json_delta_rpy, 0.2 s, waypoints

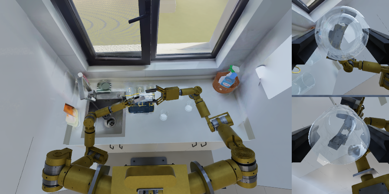R 461 1 296, -16 98 12, -58 0 -82, 66. L 462 22 296, 30 -95 13, -59 -7 81, 66. Camera 8 2 1189, 45 1 -89, -3 -100 -2

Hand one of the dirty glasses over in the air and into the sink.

{"right": {"position": {"x": -1.9, "y": -0.1, "z": -2.7}, "rotation": {"roll": -0.3, "pitch": 0.4, "yaw": 0.3}, "grip": 0.28}, "left": {"grip": 0.29}}
